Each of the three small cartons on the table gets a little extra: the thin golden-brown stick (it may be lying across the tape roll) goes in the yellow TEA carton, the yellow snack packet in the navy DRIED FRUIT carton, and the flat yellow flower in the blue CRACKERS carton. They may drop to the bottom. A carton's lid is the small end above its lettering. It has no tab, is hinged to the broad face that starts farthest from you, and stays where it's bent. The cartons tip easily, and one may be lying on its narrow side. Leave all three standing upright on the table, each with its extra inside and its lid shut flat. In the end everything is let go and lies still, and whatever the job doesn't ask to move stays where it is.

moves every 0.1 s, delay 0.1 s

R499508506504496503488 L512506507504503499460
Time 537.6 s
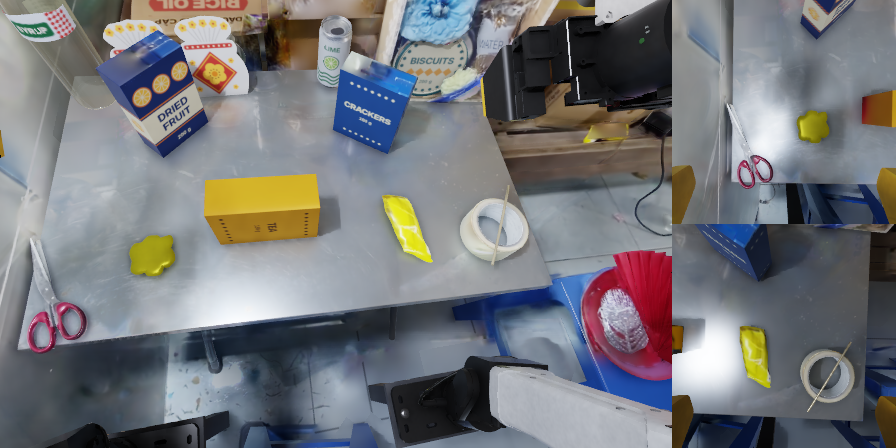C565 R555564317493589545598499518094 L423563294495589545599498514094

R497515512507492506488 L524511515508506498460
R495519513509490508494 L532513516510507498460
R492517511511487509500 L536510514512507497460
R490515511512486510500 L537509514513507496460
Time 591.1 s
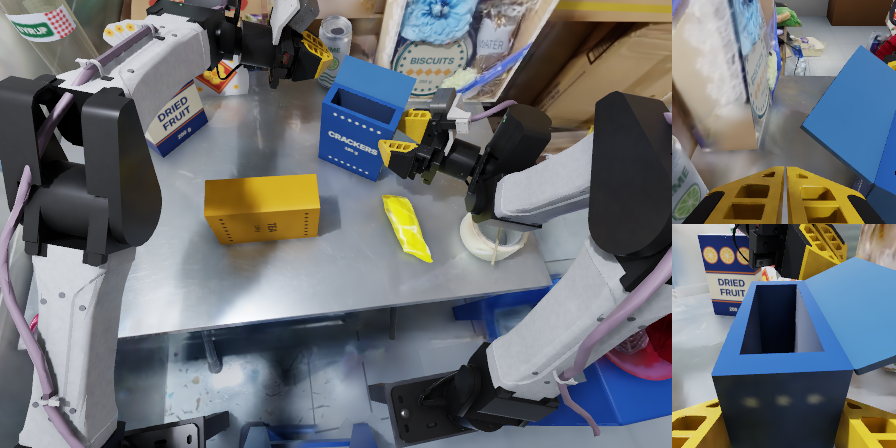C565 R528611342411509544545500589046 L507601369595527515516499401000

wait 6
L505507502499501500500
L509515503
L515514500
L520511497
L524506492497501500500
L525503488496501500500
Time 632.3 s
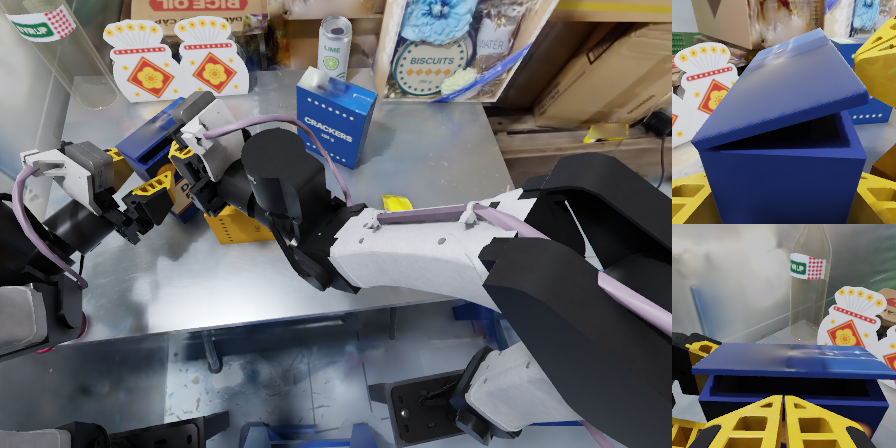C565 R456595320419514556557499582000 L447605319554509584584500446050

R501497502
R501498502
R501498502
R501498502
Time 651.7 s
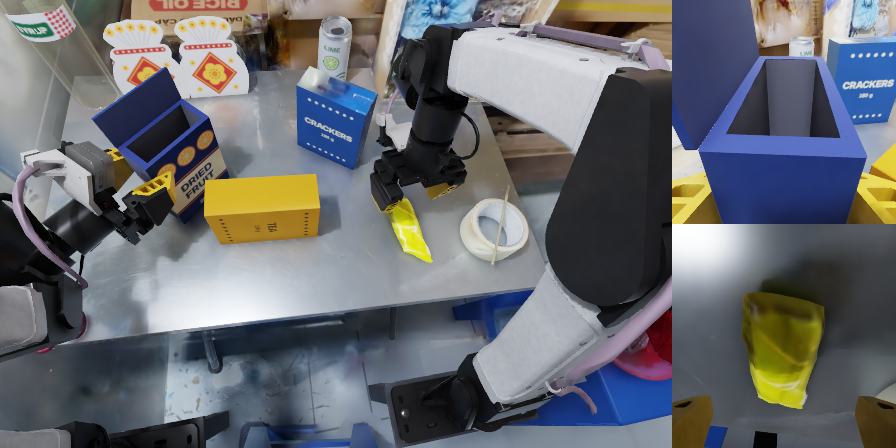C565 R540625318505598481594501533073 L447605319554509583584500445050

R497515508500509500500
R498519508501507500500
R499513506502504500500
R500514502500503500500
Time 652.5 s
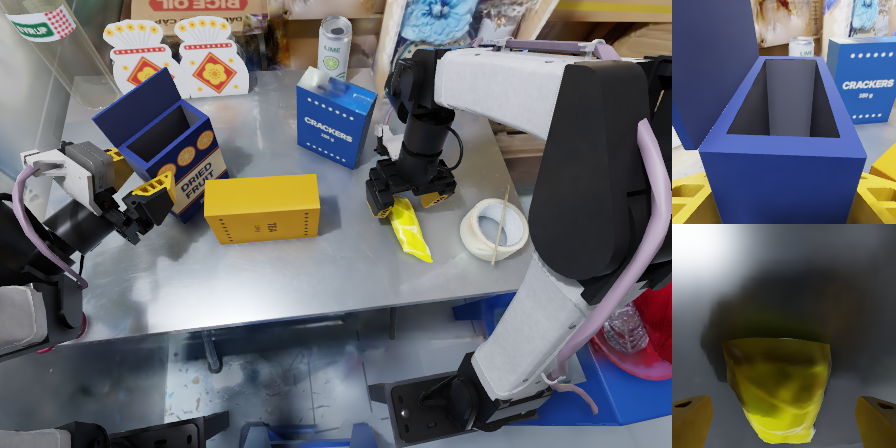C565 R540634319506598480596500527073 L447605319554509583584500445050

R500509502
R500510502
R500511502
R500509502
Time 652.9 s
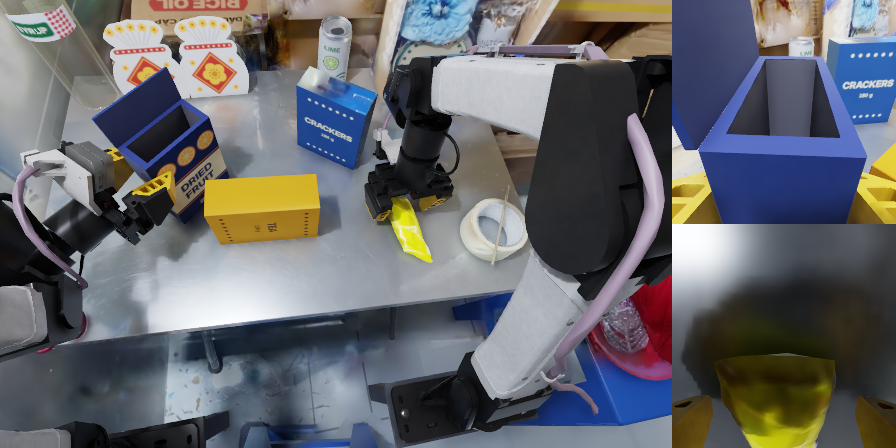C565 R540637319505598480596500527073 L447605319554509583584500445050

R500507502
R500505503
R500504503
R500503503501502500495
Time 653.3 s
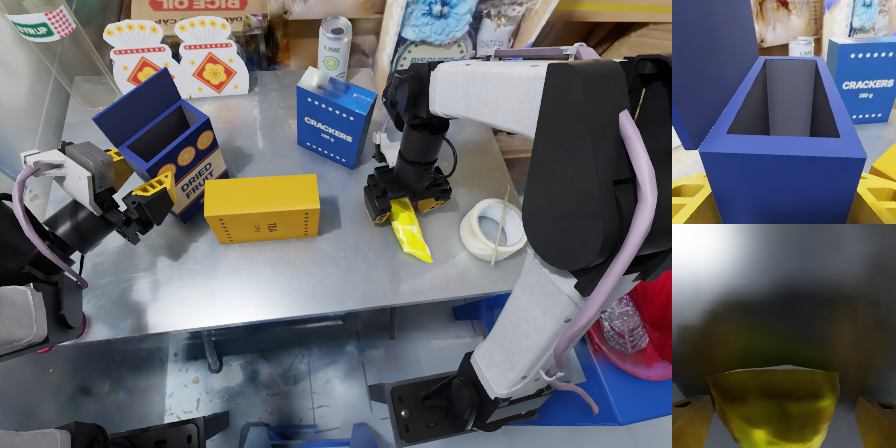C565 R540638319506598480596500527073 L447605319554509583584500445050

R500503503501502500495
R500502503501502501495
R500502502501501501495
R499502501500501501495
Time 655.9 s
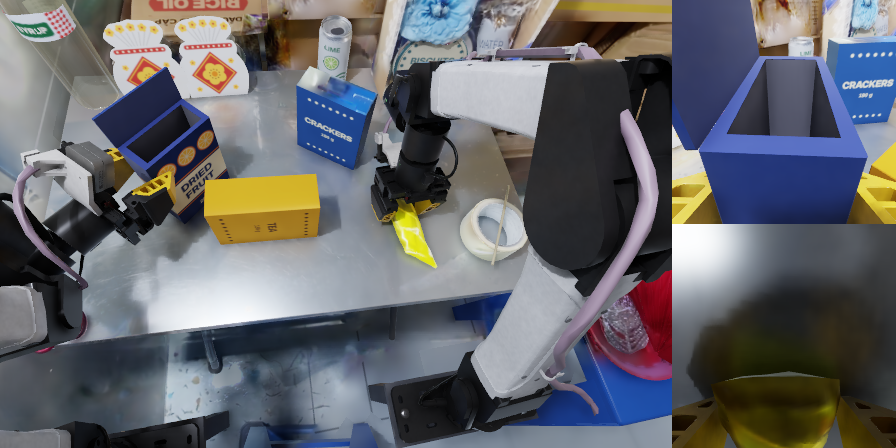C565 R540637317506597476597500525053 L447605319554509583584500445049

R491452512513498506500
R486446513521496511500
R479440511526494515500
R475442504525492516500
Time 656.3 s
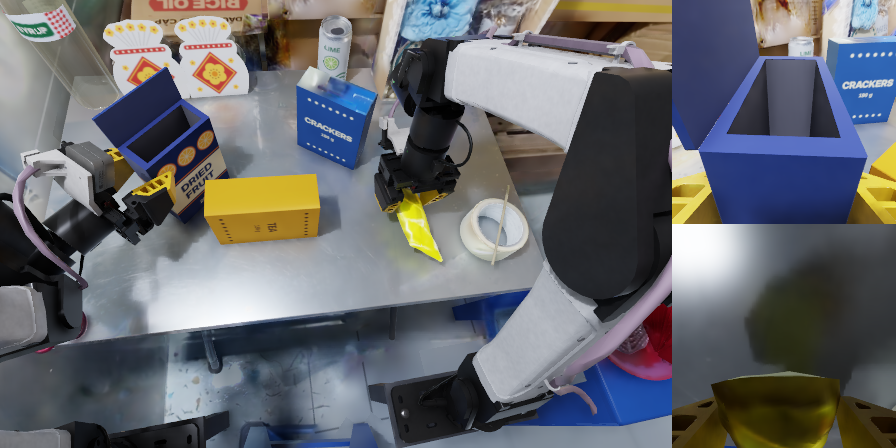C565 R538624320500600490597503526053 L447605319555509583584500445049

R471448500523491516500
R465449497522490516500
R459449496522489516500
R456448496522489516500
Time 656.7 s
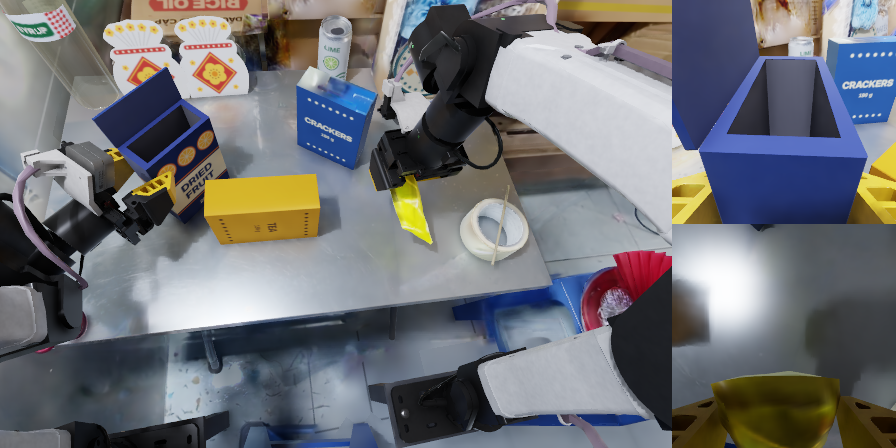C565 R530610321486598514594509534053 L447605319555509583584501445049

R454449495522490515500
R452450494521491515500
R451451493521491515500
R450452493521491516500
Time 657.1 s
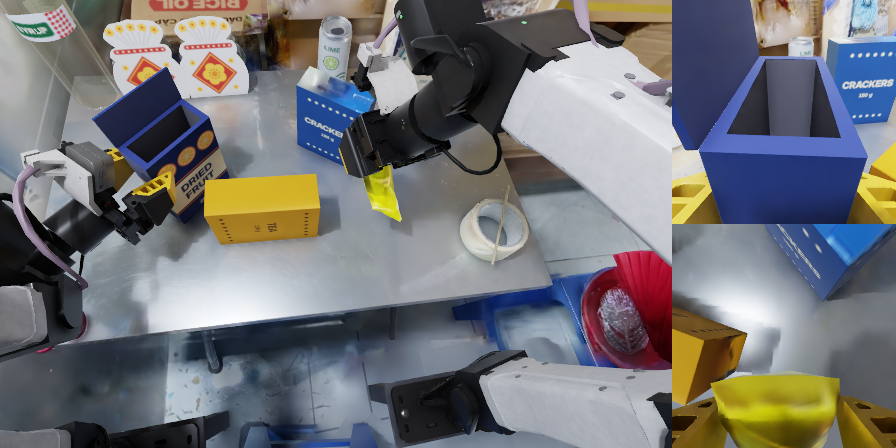C565 R515597323470589535588512546053 L447605319555509583584501445049

R449454492520491515500
R448455492520492515500
R453460492518493513500
R460465492517494511500
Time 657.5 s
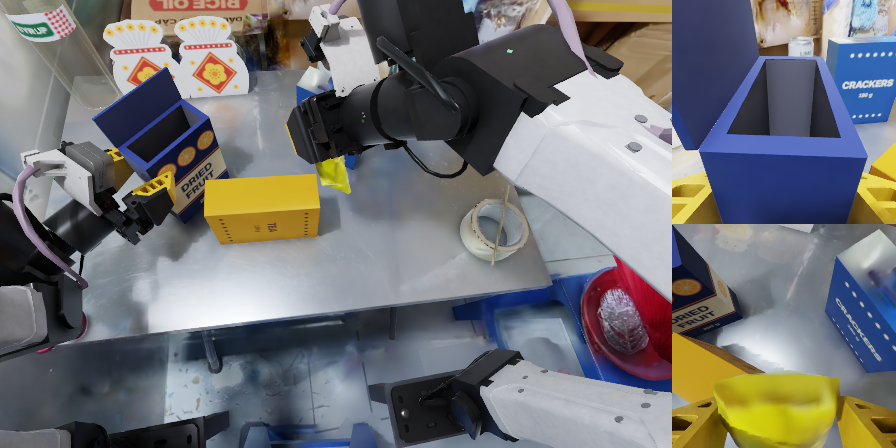C565 R497585323451573548580514559053 L447605319555509583584500445049

R468469494515496509500
R469470494515496509500
R467469495515495509500
R468472495514495509500
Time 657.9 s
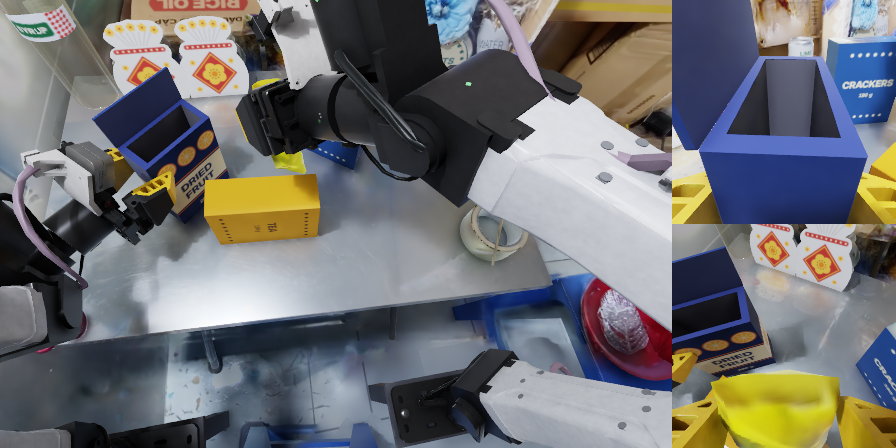C565 R484578323441559556574512566053 L447605319555509583584500445049

R466476496514495508500
R463482497514495508500
R466486496513495506500
R466488497513495506500
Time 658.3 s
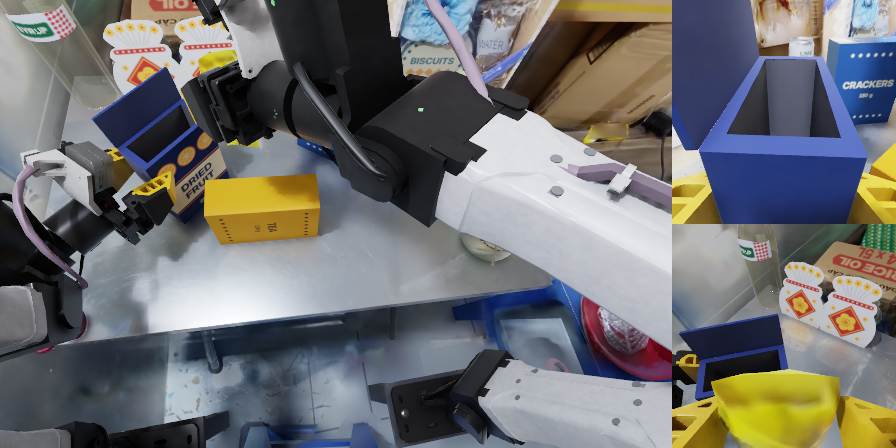C565 R471572324432542560569510572053 L447605319554509584584500445049

R466487498514495506500
R468488497513495505500
R479492495509496502500
R483492495508496502500
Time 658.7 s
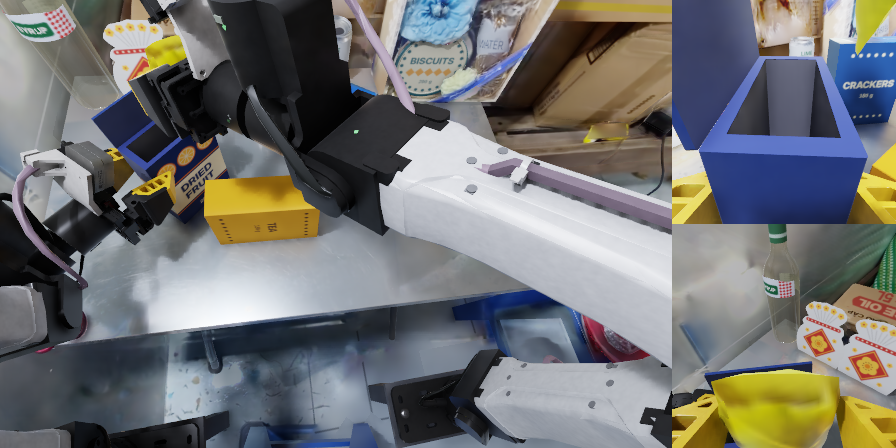C565 R460570325426530560564506576053 L447605319554509584584500446049

R484489496509497503500
R482490496509496503500
R484492495507496502500
R487492495506497502500
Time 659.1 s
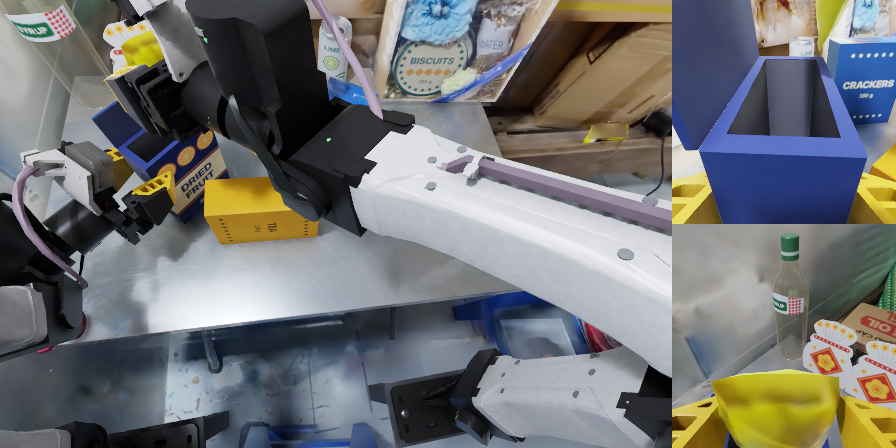C565 R456569326424523560562503578053 L447605319554509584584500446049

R488489494506497502500
R488487493507497503500
R488487494507497503500
R488488494506497503500
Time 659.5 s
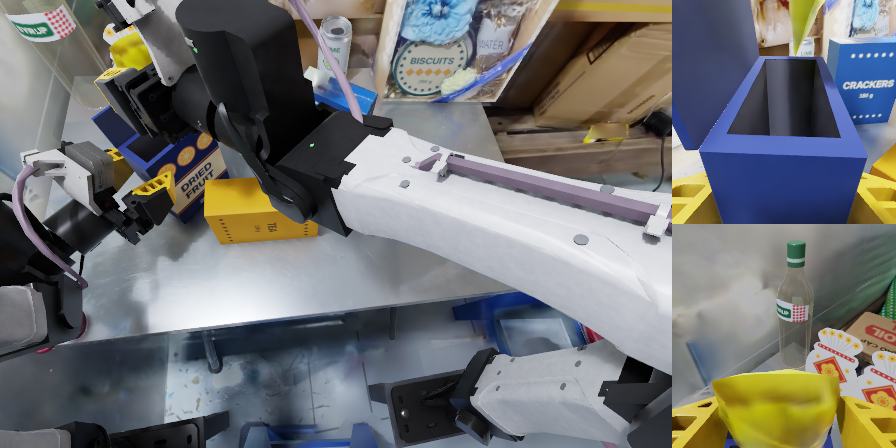C565 R453569326422519560561501579053 L447605319554509584584500446049

R491490493505498501500
R494489493504498501500
R496486493504498501500
R497485494504498502500
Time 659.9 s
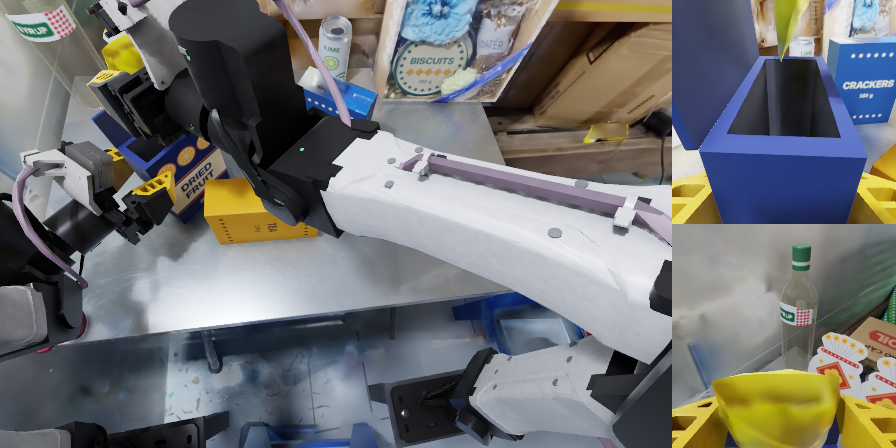C565 R451570326422518559560500580054 L447605319554509584584500446049

R497485494503499502500
R497486494503499502500
R497486494503499502500
R499487496503499502500
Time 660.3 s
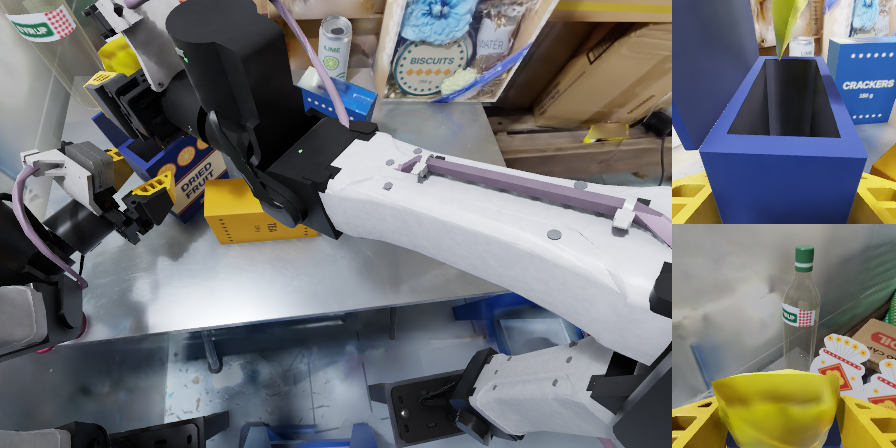C565 R450570325421518558559500581054 L447605319554509584584500446049

R500487498502500502500
R501488499
R501488499
R501488499
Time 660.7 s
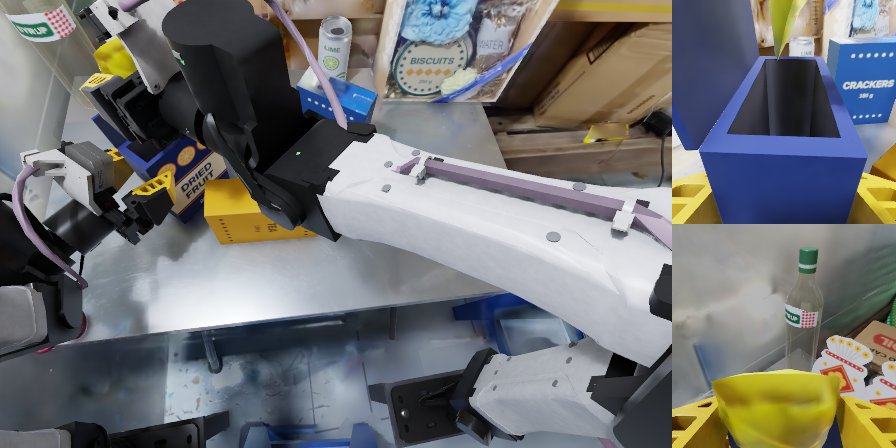C565 R450569325421517558559499581054 L447605319554509584584500446049

R501489499
R501493500
hold
R500502501
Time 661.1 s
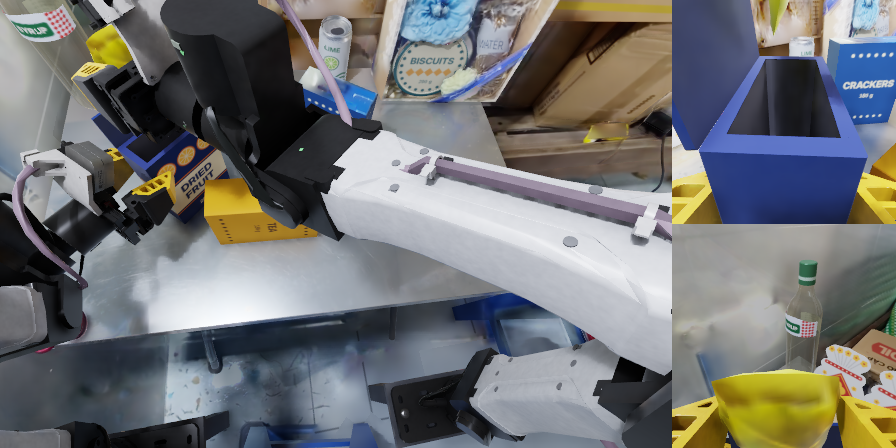C565 R450566325420515558559499581054 L447605319554509584584500446049

R500502501
R500502501
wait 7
R502508499
R504515497
R504529498
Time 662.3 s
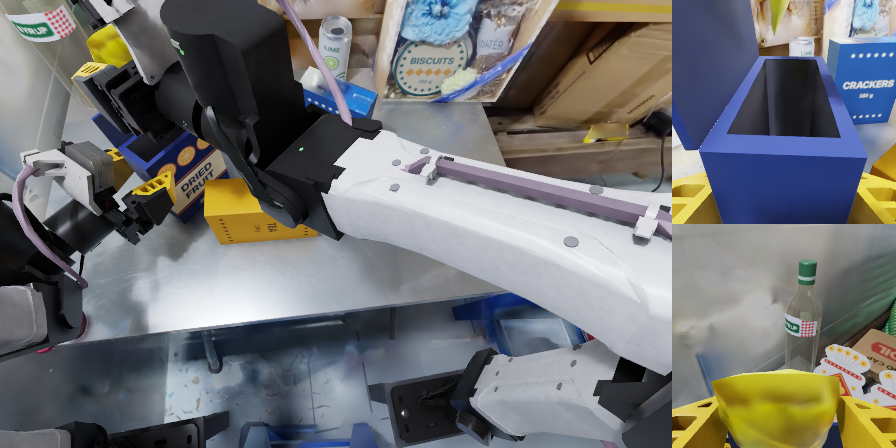C565 R450565325420513559559499581054 L447605319554509584584500446049

R503546498498500497500
R502555499497500496500
R500563501497500495500
R500568501496500494500
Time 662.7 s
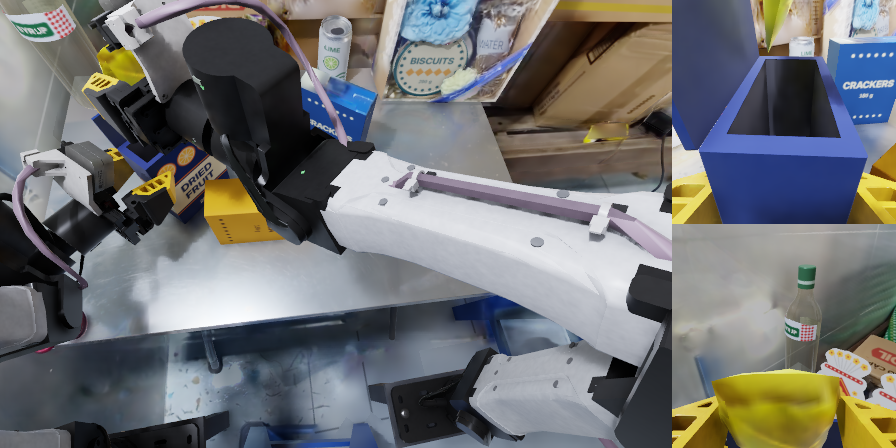C565 R450572324420508559559499581054 L447605319554509584584500446049

R500569501495500493500
R502553500496500494500
R503538499496500494500
R504526498497500496514
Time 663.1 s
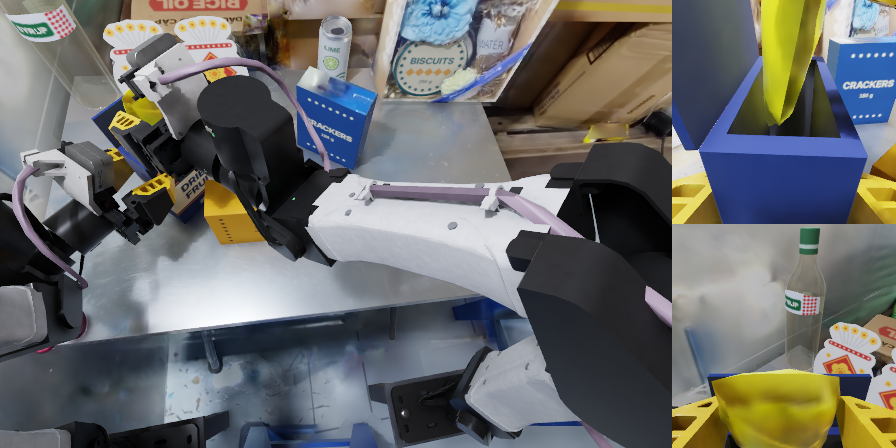C565 R450583325420511559559499581054 L447605319554509584584500446049

R503522499497500496514
R503523498497500496508
R504523498497500496500
R503522499497500496500
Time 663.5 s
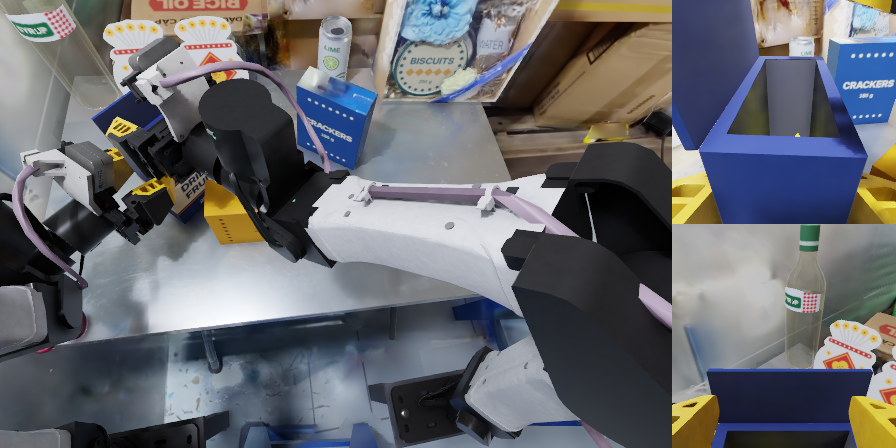C565 R450585325420512559559499581067 L447605319554509584584500446049

R502516500498500497500
R501507500
R501502500
R498492503496500494495
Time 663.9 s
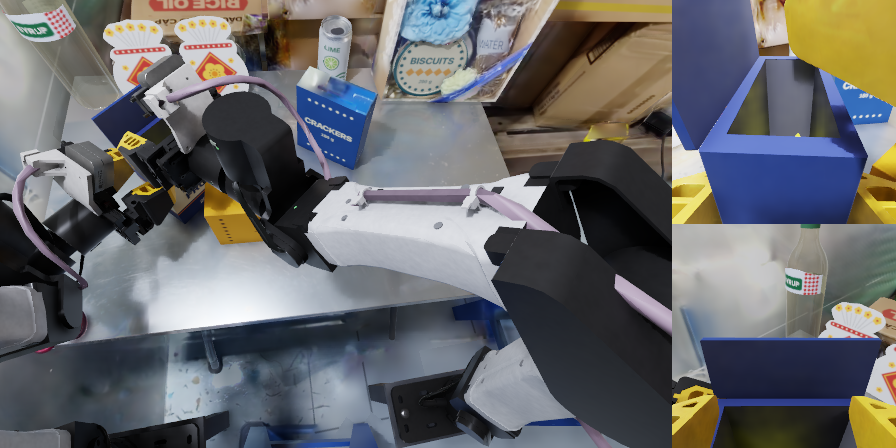C565 R451589324420515559559499581067 L447605319554509584584500446049

R495484505491500488495
R490463508491500488495
R487444510494500491495
R486439512495500492495
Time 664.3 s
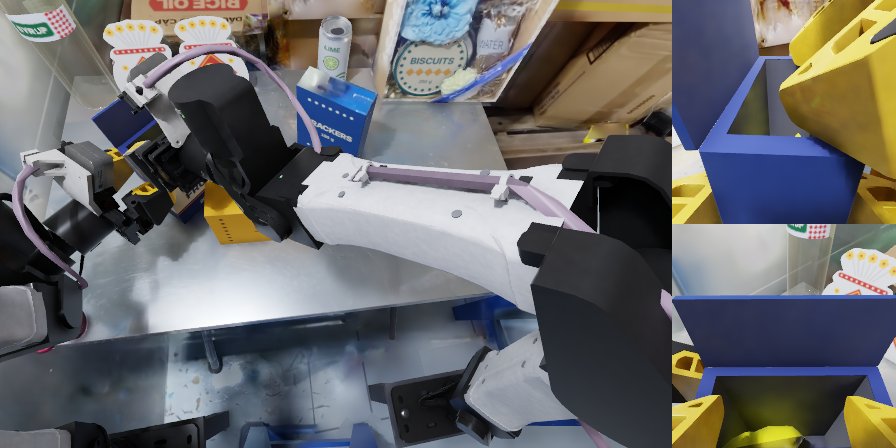C565 R450593325428545552559500581059 L447605319554509584584500446049

R484442514495500492495
R482457516495500492495
R483475515495500491495
R486485513495500492495
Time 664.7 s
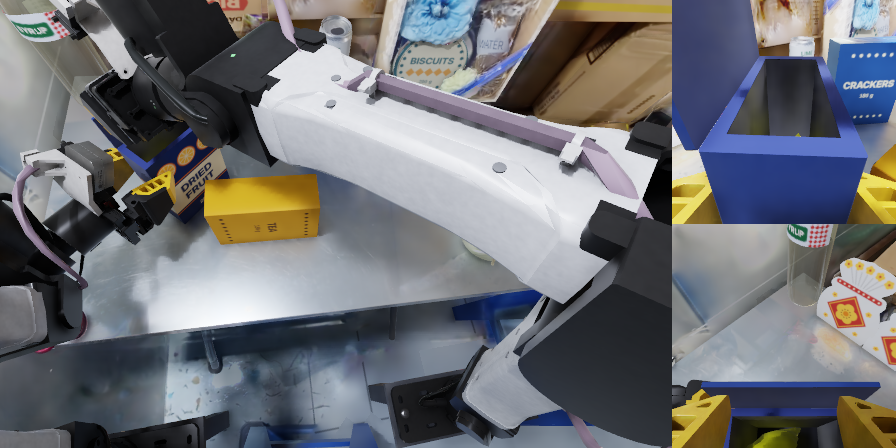C565 R445582328435560547558500581052 L447605319554509584584500446049

R490484510498501497495
R491483508500501498495
R492485507499501497495
R491487508498501496495
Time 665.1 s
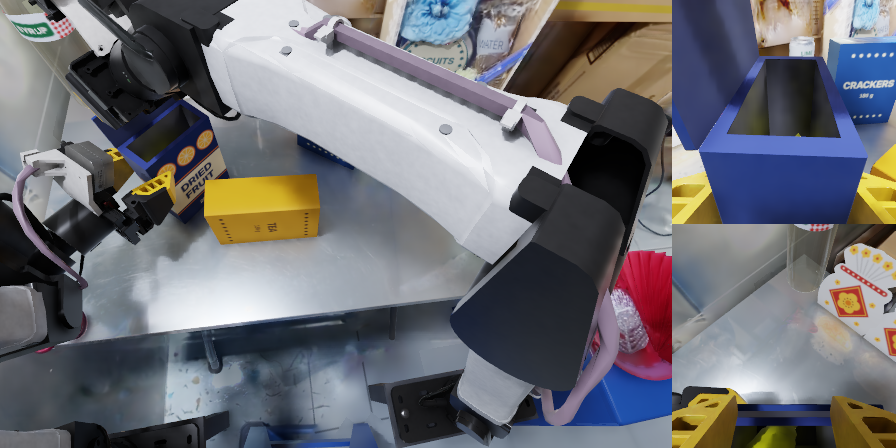C565 R443581330441568543559500581045 L447605319554509584584500446049

R490490508497500496495
R490490508498500496495
R492488506500500499495
R494487504501500502495
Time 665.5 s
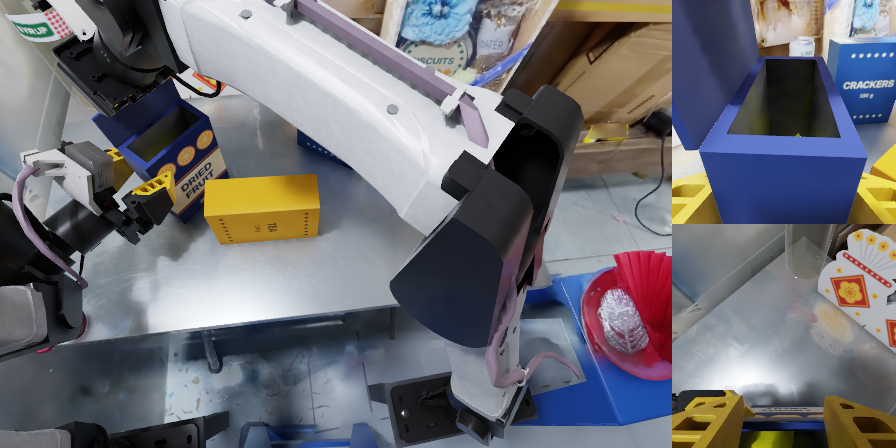C565 R441582332446574540559500581038 L447605319554509584584500446049

R497487502502500502495
R498488501502500502495
R498490501501500502495
R498491501501500501495
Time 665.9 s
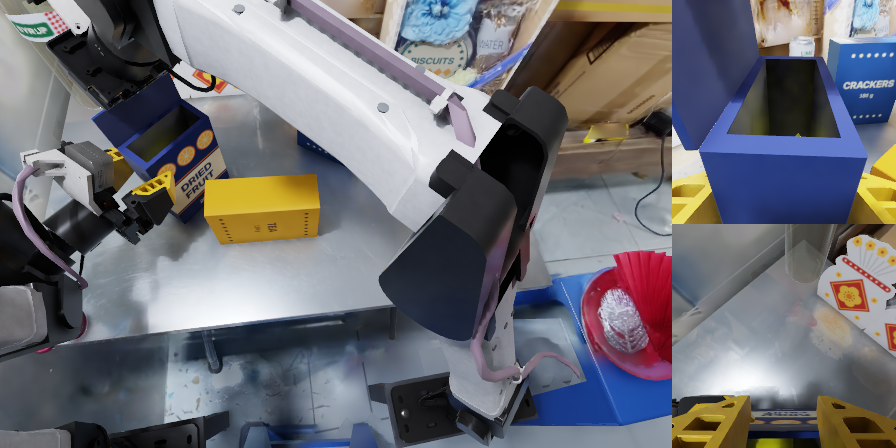C565 R441581333446574540559500581031 L447605319554509584584500446049

R499492500501500501495
R499495500501500501495
R500498500500500500495
R500498500500500500495
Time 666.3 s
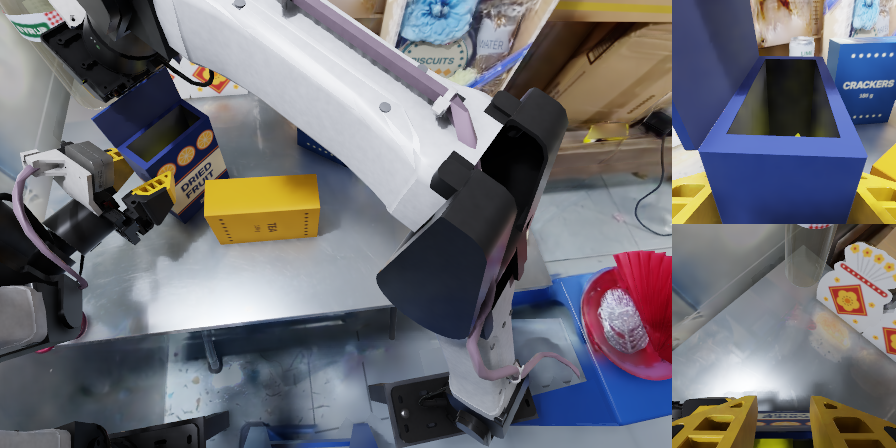C565 R440579333445573540559500581024 L447605319554509584584500446049

hold
hold
hold
hold
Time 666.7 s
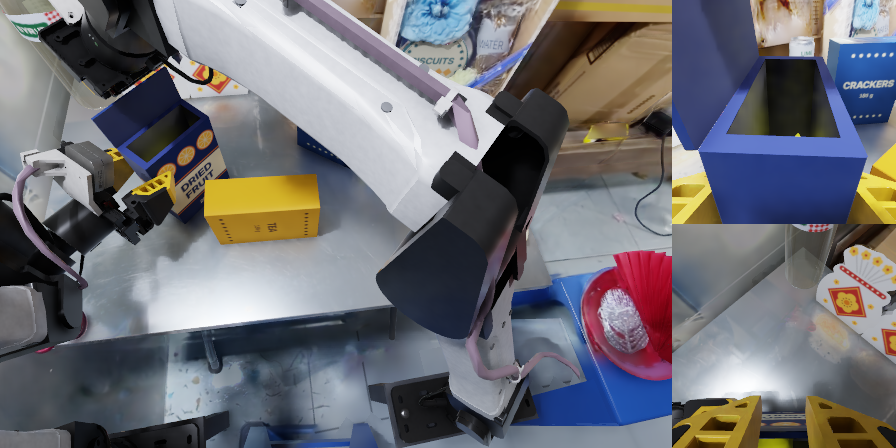C565 R440579333445573540559500581021 L447605319554509584584500446049

R497512501500499500500
R495523502500498500500
R499527500
R505526495498498497500
R511513492
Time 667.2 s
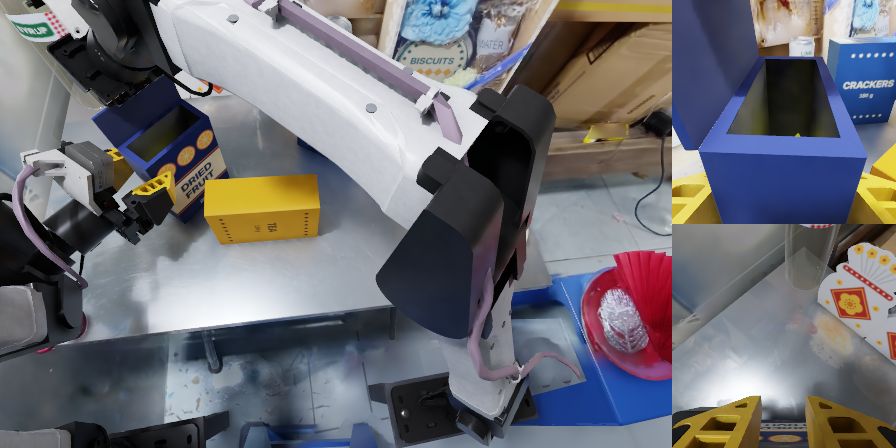C565 R439586334445573540558499581021 L447605319554509584584500446049

R516502488
R522500484
R523502484
R522506485
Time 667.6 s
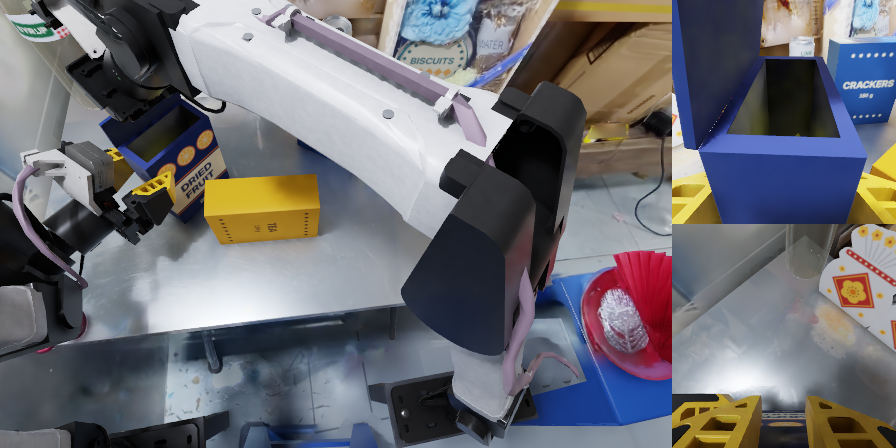C565 R443587331445573540558499581021 L447605319554509584584500446049

R521506486
R519507487
R517506488
R514502490
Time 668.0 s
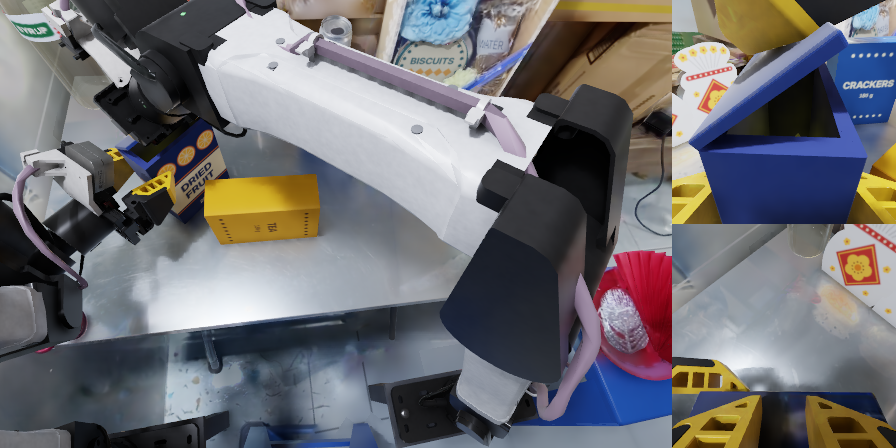C565 R447593328446574540558499582021 L447605319554509584584500446049

R512502492
R510502493
R510503493
R510502493
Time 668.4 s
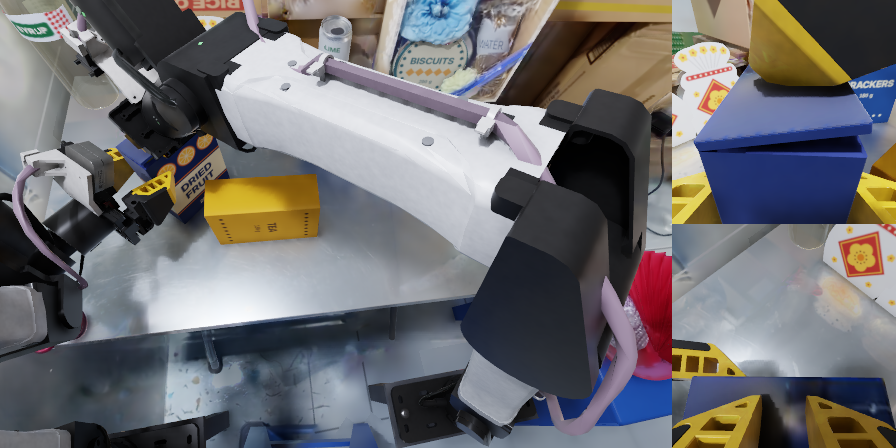C565 R448596326445574540558499582021 L447605319554509584584500446049

R509501494
R508504494
R508507494
R508510494
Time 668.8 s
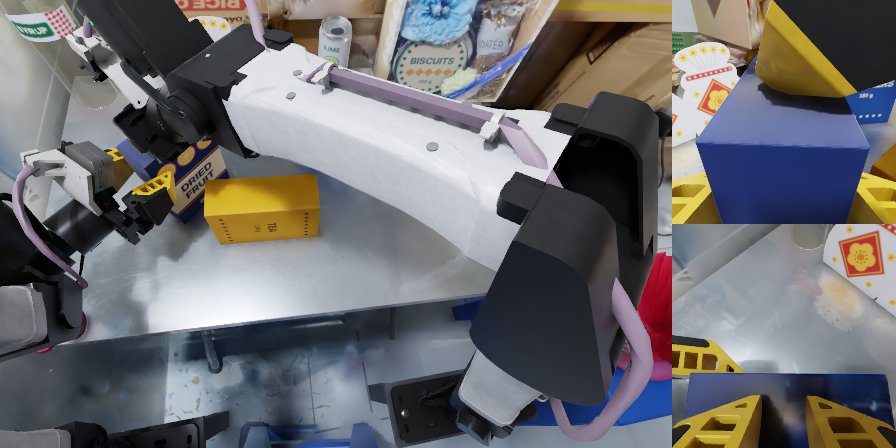C565 R449596326444572541558498582021 L447605319554509584584500446049

R508511494
R508511494
R508511494
R508511494498499498500
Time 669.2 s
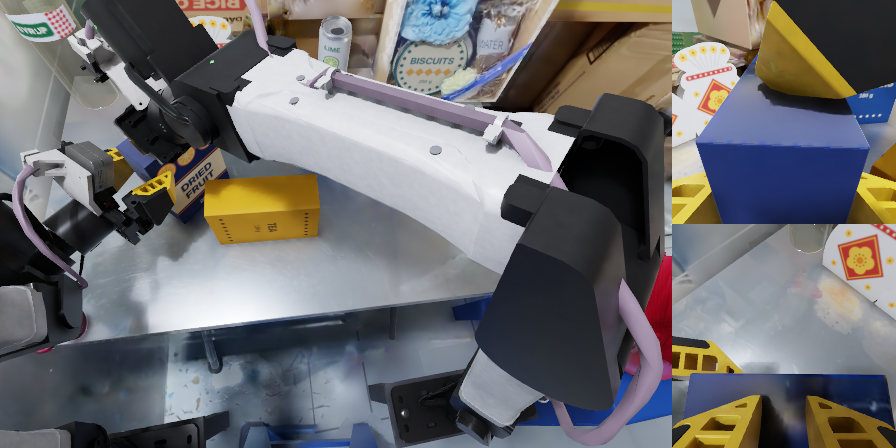C565 R449596326443571542558498582021 L447605319554509584584500446049

R508511494498499498500
R508511494497499498500
R506510495497499497500
R505510497497499497500
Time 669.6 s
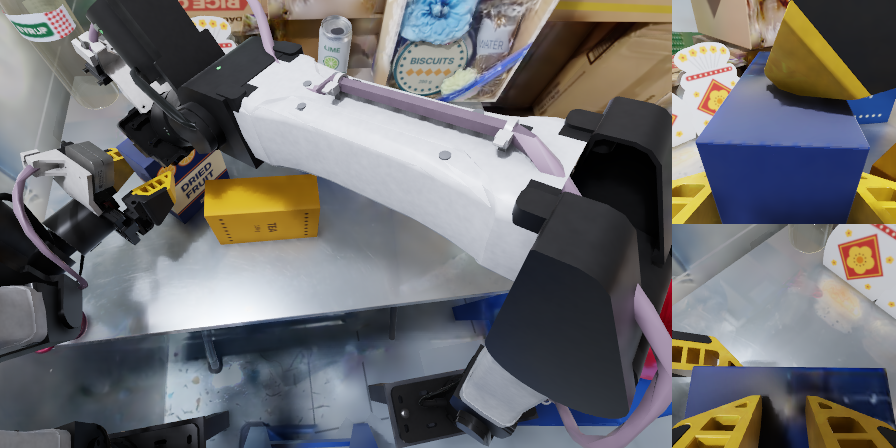C565 R449596325443570542558499582021 L447605319554509584584500445049

R504509498498499498500
R503509498
R503509498
R503509499
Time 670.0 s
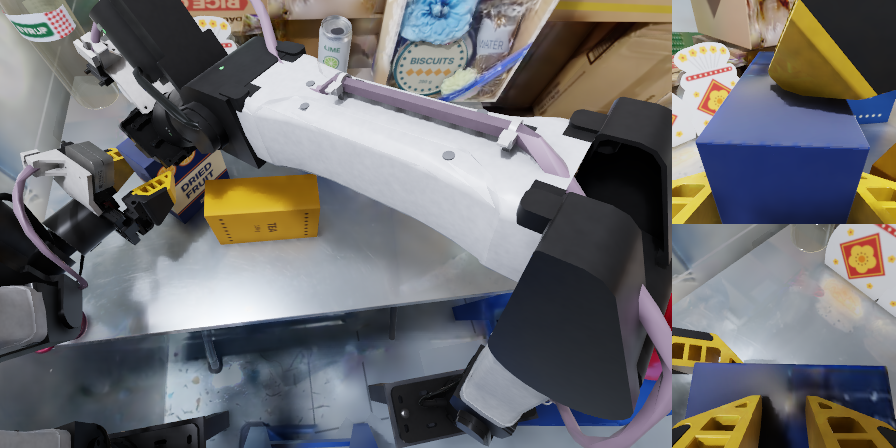C565 R450596325442570541557499582021 L447605319554509584584500445049

R502508499
R502493499
R502478499
R501464500
R495461505502501503500
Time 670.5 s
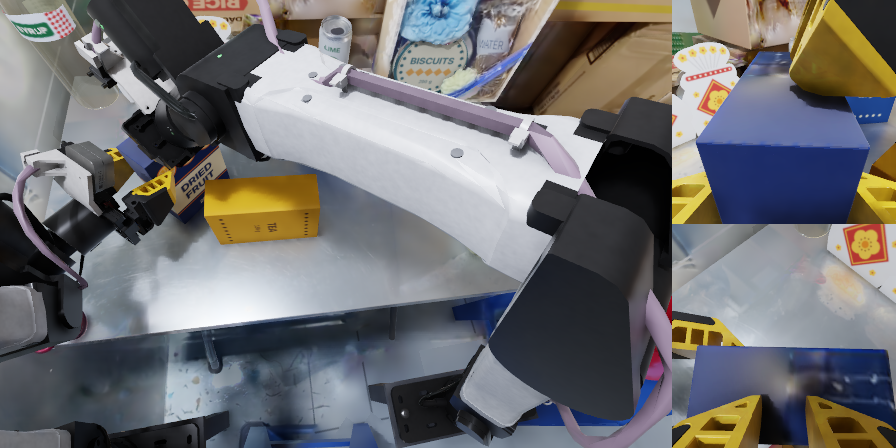C565 R453596322448577536556500583021 L447605319554509583584500445049

R500455502508506510495 L500500500500500500537
R509453495512512514495 L500500500500500500537
R512458494511512512495 L501500499499501499522
R518458489513514513495 L503499498499502498500
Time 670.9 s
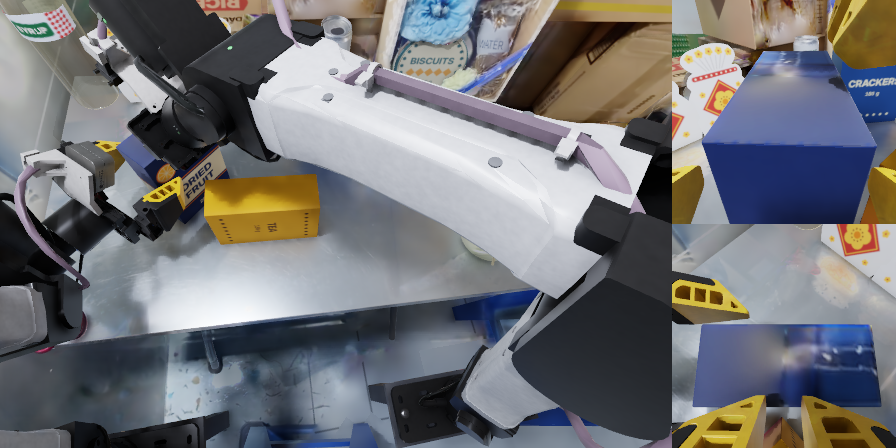C565 R457592321448574542561498579016 L446606319553509585585502447085

R521464486514515514495 L503498498499502498500
R522473485511514512495 L503498499
R524474486512515512495 L499498495
R526477485513516513495 L496497490
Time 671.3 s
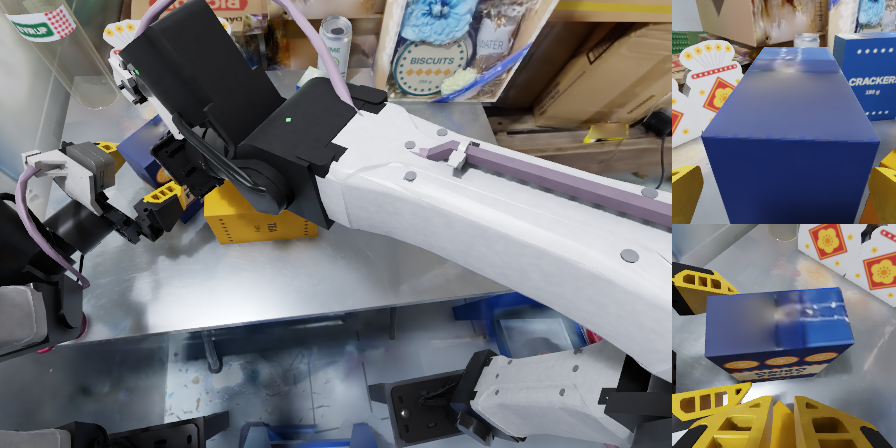C565 R465589315447565554569496572006 L446606319553510584585502447085

R528480483513515513495 L496498488
R529480484513516513500 L493498481
R530482485513516513500 L491497476
R530484484513516513500 L490496474
